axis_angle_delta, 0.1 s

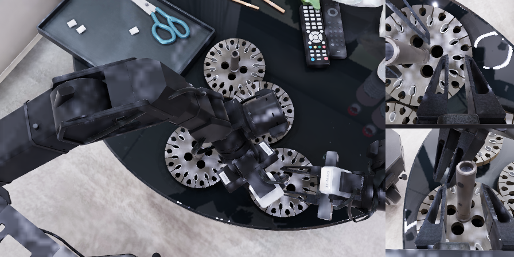R 374 -71 83, -33 87 -36, 89 41 17, 35. L 340 -42 60, -5 -59 -81, -90 37 -22, 17. Camera 142 -25 777, 29 21 -93, 58 -82 0

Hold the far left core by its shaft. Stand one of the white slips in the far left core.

right position: 0.1 -0.1 -0.2; rotation: -0.23 -0.96 -0.16 0.3; gripper: 3.6
left position: 0.2 1.8 3.1; rotation: 0.28 0.27 0.92 5.7; gripper: 1.8
